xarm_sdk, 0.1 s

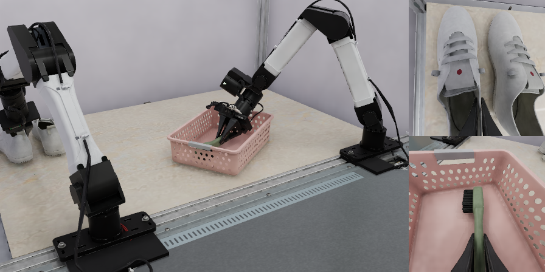R 251 -37 34, -19 78 -60, 94 31 10, 14. L 523 462 63, 49 -13 -86, -1 -99 15, 6. Camera -721 591 555, 79 -46 -40, -51 -86 0
right.set_servo_cartesian([251.3, -37.3, 33.5, 170.1, -52.5, 116.3])
right.set_gripper_position(127)
left.set_servo_cartesian([523.2, 461.7, 63.2, 170.5, -29.0, 4.0])
left.set_gripper_position(52)

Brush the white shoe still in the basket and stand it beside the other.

right.set_servo_cartesian([250.5, -37.7, 33.7, 170.8, -52.7, 115.7])
right.set_gripper_position(0)
left.set_servo_cartesian([523.5, 461.3, 65.2, 170.3, -29.0, 4.1])
left.set_gripper_position(0)
